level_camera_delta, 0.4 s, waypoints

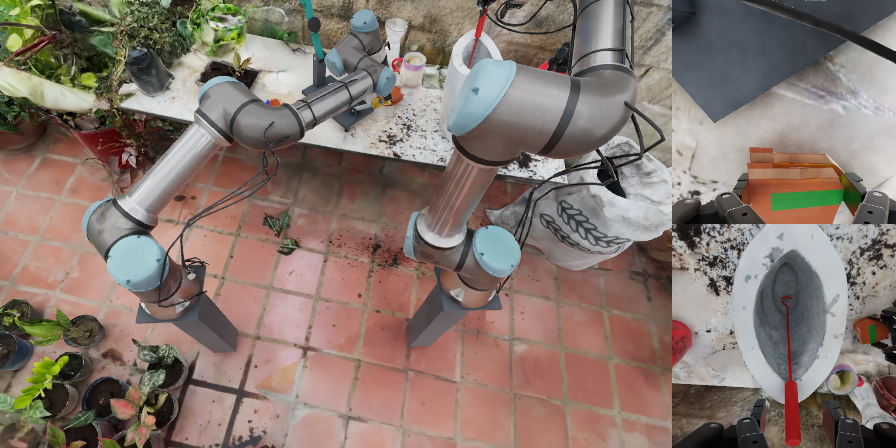R 431 576 985, 1 93 37, -100 -1 8, 51. L 199 929 1064, 35 93 7, -19 0 98, 76. Camera 947, 2 87 49, 100 -2 0

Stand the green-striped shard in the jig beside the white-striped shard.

R500500500500500500499 L500482499500500501460
